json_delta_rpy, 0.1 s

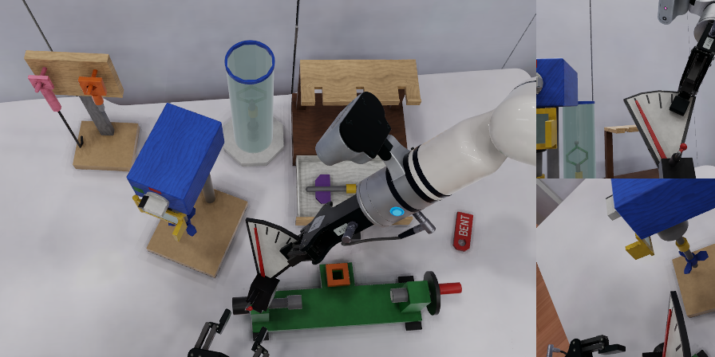R 331 -15 224, -9 64 -76, 76 -46 -47, 5. L 250 56 153, 85 -52 5, -52 -85 3, 45. Camera 133 33 914, 39 -4 -92, -9 -100 0

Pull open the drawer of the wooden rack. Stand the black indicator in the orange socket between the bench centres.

{"right": {"position": {"x": 1.5, "y": -5.2, "z": -1.2}, "rotation": {"roll": -0.6, "pitch": -1.5, "yaw": 1.1}, "grip": 0.00}, "left": {"position": {"x": 2.2, "y": 6.0, "z": 5.7}, "rotation": {"roll": -3.4, "pitch": 1.5, "yaw": 0.2}, "grip": 0.56}}
